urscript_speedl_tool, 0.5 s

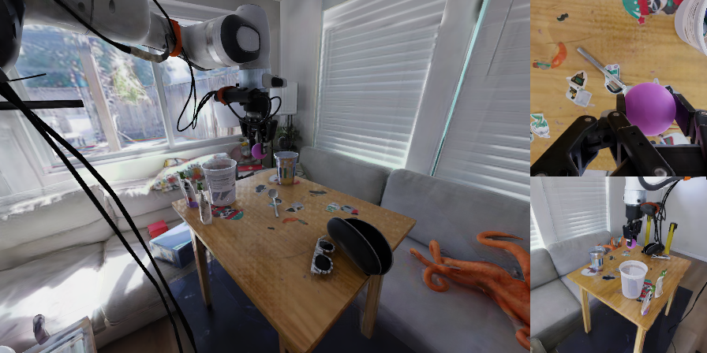R -26 164 614, 1 100 1, -71 0 70, 48. Camera 357, -1 38 92, 100 3 0

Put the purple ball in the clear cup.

speedl(in_tool([0.078, 0.187, 0.067, 0.00, 0.01, -0.31]), a=5)
rq_move(233)
